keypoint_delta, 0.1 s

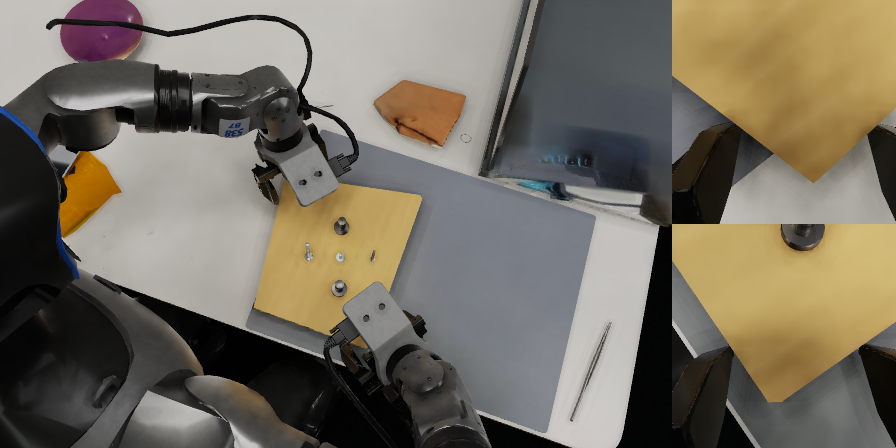R 40 718 81, -35 82 45, 80 2 59, 61. L -48 724 268, 12 96 -26, -86 -3 -51, 61. Camera 749, 0 96 29, 100 0 0

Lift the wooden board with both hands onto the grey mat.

R508494507498492517488485515 L516497482505497495501496485
